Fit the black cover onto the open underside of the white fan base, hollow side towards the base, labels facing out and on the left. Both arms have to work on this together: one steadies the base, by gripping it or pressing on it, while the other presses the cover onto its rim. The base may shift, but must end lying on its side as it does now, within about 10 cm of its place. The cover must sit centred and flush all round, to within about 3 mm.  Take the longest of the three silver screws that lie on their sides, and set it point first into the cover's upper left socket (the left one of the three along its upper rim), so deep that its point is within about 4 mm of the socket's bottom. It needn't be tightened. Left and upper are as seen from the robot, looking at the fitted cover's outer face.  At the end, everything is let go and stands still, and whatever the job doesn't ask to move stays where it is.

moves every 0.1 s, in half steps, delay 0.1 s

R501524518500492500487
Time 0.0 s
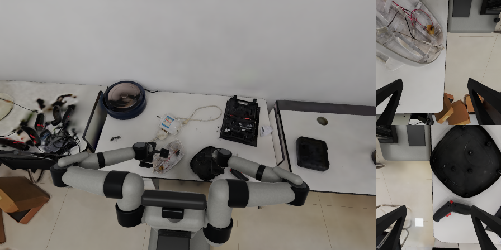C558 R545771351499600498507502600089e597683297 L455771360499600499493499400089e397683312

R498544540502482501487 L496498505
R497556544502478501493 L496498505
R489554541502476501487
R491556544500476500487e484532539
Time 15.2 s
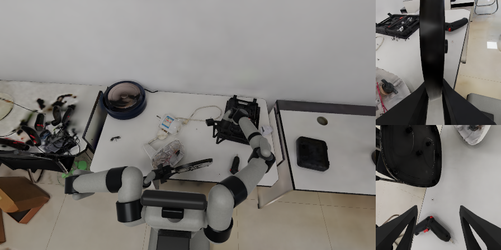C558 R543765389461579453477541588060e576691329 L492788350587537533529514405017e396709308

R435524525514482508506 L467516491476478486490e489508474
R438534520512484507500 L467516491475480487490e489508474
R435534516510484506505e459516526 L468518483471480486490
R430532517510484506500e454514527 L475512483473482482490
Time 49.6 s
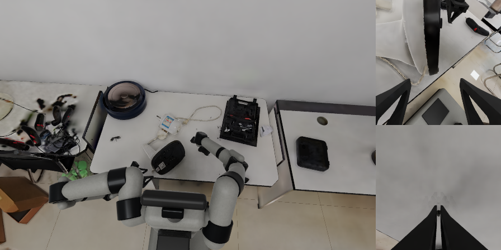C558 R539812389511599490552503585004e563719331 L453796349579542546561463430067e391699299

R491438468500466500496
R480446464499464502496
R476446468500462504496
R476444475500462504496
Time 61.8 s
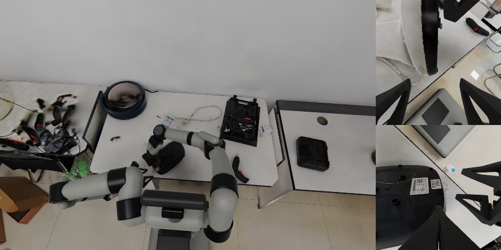C558 R461779357498599489423492437000e534697343 L453796349579542546561463430067e391699299

R506482500
R506482500
R505480498
R507480499
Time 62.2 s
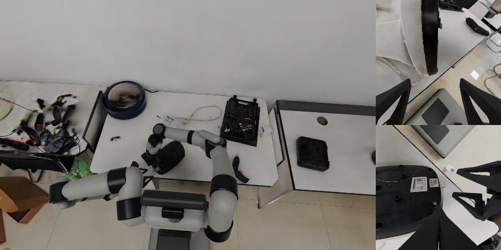C558 R461775357499599489423492437000e535694343 L453796349579542546561463430067e391699299

R506480500
R506480500
R504478500
R505478498
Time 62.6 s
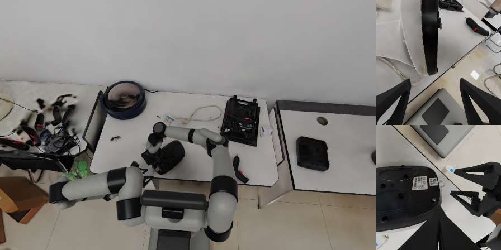C558 R462770356499599489423492437000e536691343 L453796349579542546561463430067e391699299

R503492503501502498527
R501504507501502498527
R501508507501500498521
R503506503
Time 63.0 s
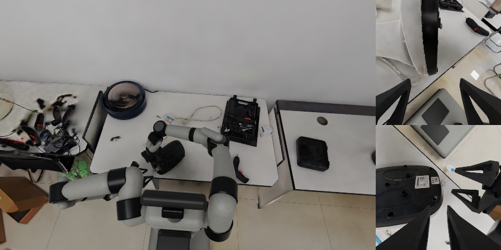C558 R462769357499599489422493438026e536689343 L453796349579542546561463430067e391699299

hold
R502504501
R502504501
R501504503
hold
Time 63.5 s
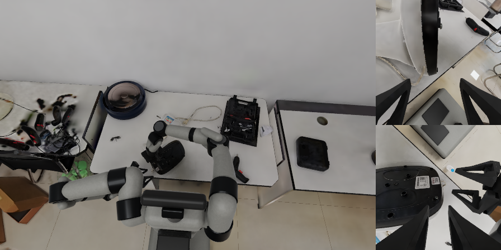C558 R462770357499599489422493438026e536689343 L453796349579542546561463430067e391699299

hold
hold
hold
R501520498500500500483
R502538494500500500483
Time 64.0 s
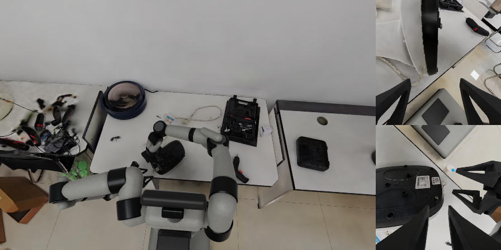C558 R462771357500600491422494437018e536691343 L453796349579542546561463430067e391699299

R501532492500502500491
R498528490497502501492
R497526492499500502492
R498528490
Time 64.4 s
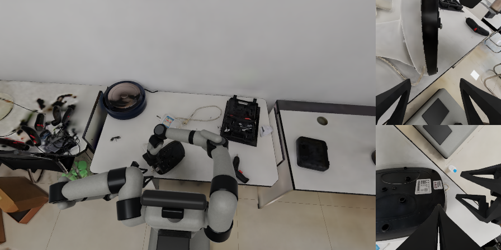C558 R463777357500600491422494437000e536694343 L453796349579542546561463430067e391699299

R499524493
R499520493
R498516495
R500516496
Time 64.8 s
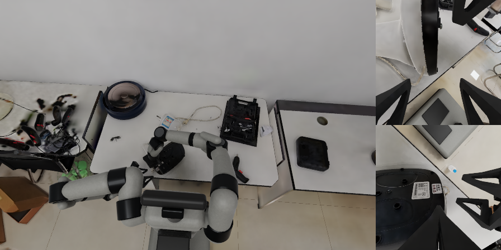C558 R463781356500600491423494437000e536697343 L453796349579542546561463430067e391699299

R499510497
R499510497
R498510499
R498510499
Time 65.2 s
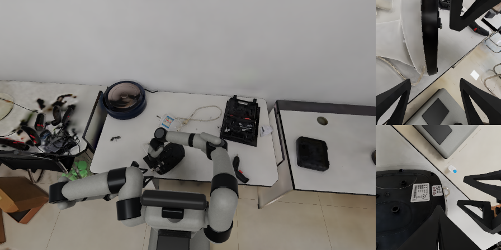C558 R463783356500600491422494437000e536698343 L453796349579542546561463430067e391699299

R497506501
R497504501
hold
hold
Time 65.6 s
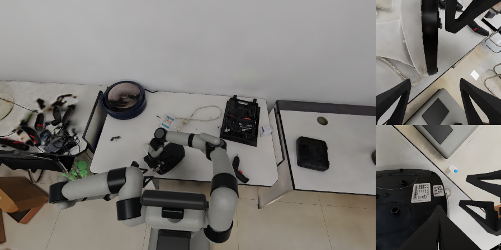C558 R463784357500600491422495437000e536699343 L453796349579542546561463430067e391699299

hold
hold
hold
hold
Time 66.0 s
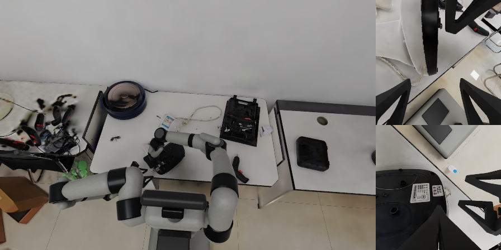C558 R463783357500600491422494437000e535699343 L453796349579542546561463430067e391699299

hold
R497502501
R497504503
R497504503
R497502503
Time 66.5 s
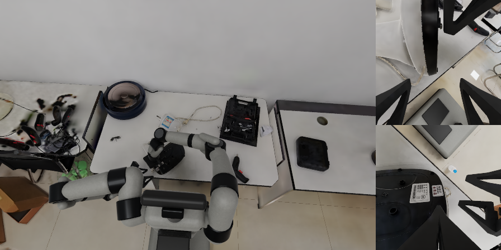C558 R463784357500600490422494437000e535699343 L453796349579542546561463430067e391699299

R497500503
R497498503
R498496506
R498496506
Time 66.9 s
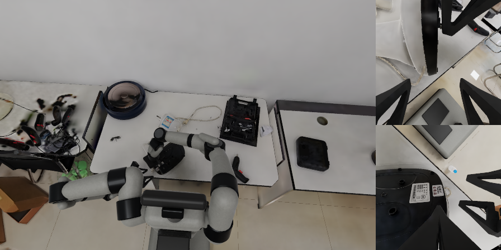C558 R462784357500600490422494437000e534700343 L453796349579542546561463430067e391699299

R500494506
R500494506
R500494506
R500496506
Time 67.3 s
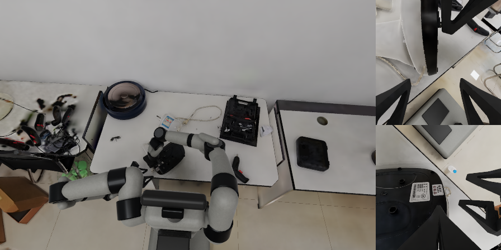C558 R462784357500599490423494437000e534700343 L453796349579542546561463430067e391699299

R499494508
R499494508
R500494506
R500496504
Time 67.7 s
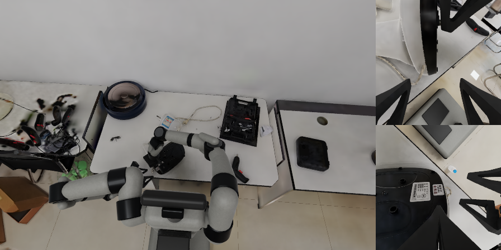C558 R463784358500599490423494437000e534699343 L453796349579542546561463430067e391699299

R498496504
R498496504
R498496504
R498496504
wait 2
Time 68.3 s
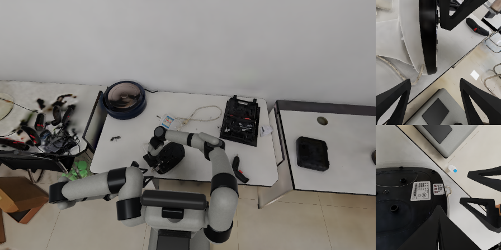C558 R462783359500600490422494437000e534699343 L453796349579542546561463430067e391699299

hold
hold
R502500501
hold
R501500503
R501498503
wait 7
R499500497
hold
R497500497
hold
hold
hold
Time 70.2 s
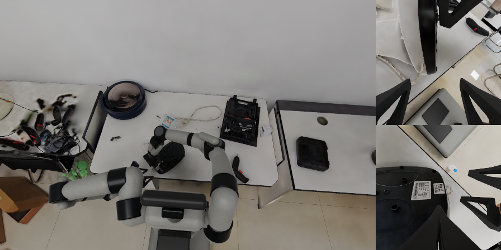C558 R462783359500600490422494437000e534699343 L453796349579542546561463430067e391699299

hold
hold
hold
hold
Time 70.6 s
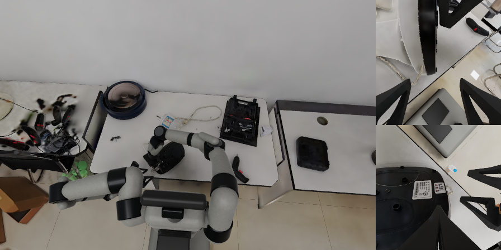C558 R462783359499600490422493437000e534699343 L453796349579542546561463430067e391699299

hold
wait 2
R502492496
R506482492
R503466493500500500514
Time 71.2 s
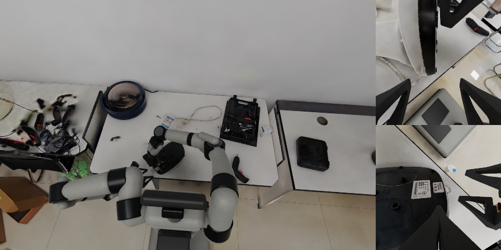C558 R461781357498599490423492437000e534697343 L453796349579542546561463430067e391699299

R509460499501500498513
R507450503501502498525
R502444501501500498515
R500462504503500499509
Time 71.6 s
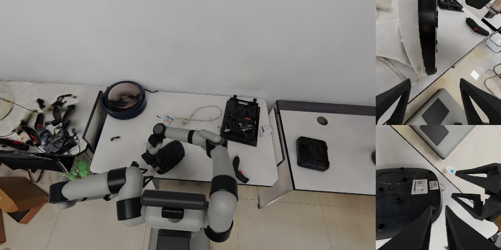C558 R461771356499599488422492437025e535692343 L453796349579542546561463430067e391699299

R504488506
R506502502
R506504502
R504502502
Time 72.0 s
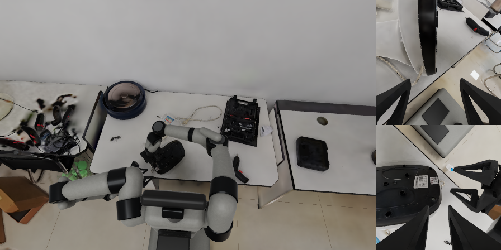C558 R461769357499599490422493437026e536689343 L453796349579542546561463430067e391699299

R504504502
R504502502
R504502502
hold
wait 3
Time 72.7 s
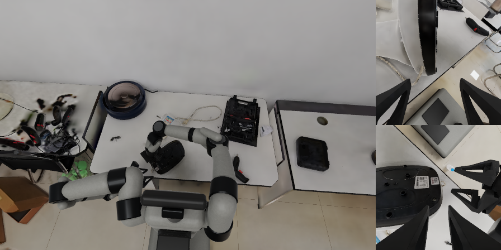C558 R461769357499599490422493437026e536689343 L453796349579542546561463430067e391699299

hold
hold
hold
hold
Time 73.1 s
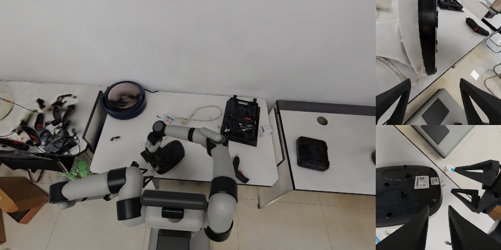C558 R461769357499599490422493437026e536689343 L453796349579542546561463430067e391699299

hold
hold
hold
hold
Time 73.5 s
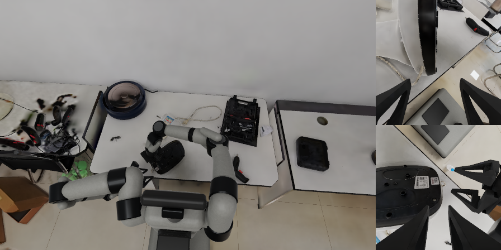C558 R461769357499599490422493437026e536689343 L453796349579542546561463430067e391699299

hold
hold
hold
hold
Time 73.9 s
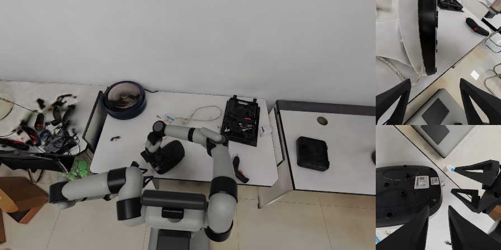C558 R461769357499599490422493437026e536689343 L453796349579542546561463430067e391699299

done
